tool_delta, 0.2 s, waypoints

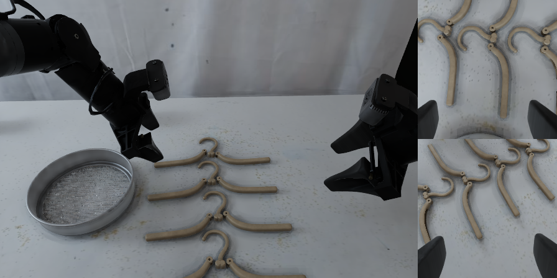R 193 301 303, -58 75 30, 41 -5 91, 78. L -104 333 400, 40 89 21, 20 13 -97, 74. Camera 485, 0 64 77, 100 1 0

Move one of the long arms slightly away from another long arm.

R500500500500500500502 L479557443510516506506
